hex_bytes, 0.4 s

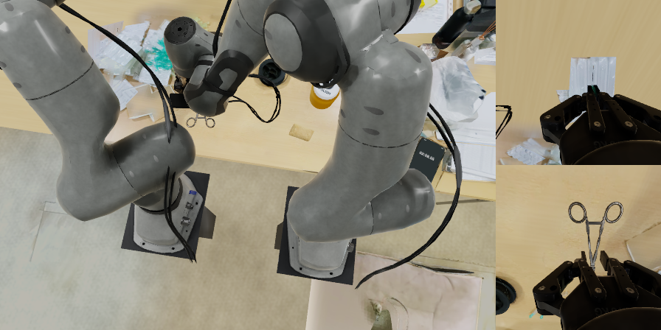R -139 979 437, 0 100 0, -100 0 3, 32. L -636 966 584, 0 100 0, -19 0 98, 6. Camera 989, 0 97 23, 100 0 0

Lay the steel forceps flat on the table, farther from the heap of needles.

8068027F58037F67E1FF38048008048037FF819C04
